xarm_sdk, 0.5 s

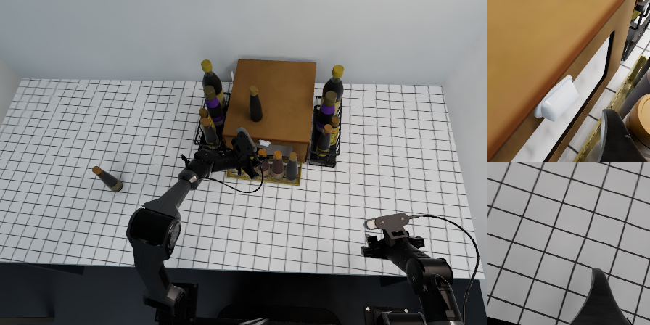R 205 -251 178, 50 15 -85, 26 -96 -1, 50. L 442 77 140, 45 -69 -57, -84 -54 -1, 26. Camera -6 2 1029, 42 13 -90, 11 -99 -10
right.set_servo_cartesian([204.7, -250.6, 178.1, -179.3, -31.3, 14.9])
right.set_gripper_position(426)
left.set_servo_cartesian([441.7, 76.9, 140.4, -179.0, -55.3, -58.4])
left.set_gripper_position(217)

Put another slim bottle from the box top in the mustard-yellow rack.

right.set_servo_cartesian([204.7, -250.6, 178.2, -179.3, -31.3, 14.9])
left.set_servo_cartesian([440.4, 79.3, 133.2, -179.7, -54.5, -57.3])
left.set_gripper_position(0)
